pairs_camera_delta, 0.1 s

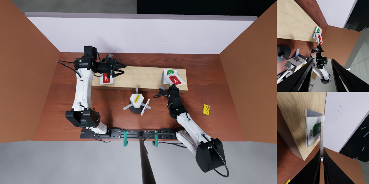R 259 -45 799, 26 -71 66, -9 -70 -71, 7. L -94 -140 646, 88 -5 46, 35 -58 -73, 44. Camera 896, 1 -34 -94

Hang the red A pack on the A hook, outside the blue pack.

R: position x=-25 y=-32 z=-24 rotation rx=+5.5 ry=-9.3 rz=-2.9 grip=-7 | L: position x=+0 y=+0 z=+0 grip=+1
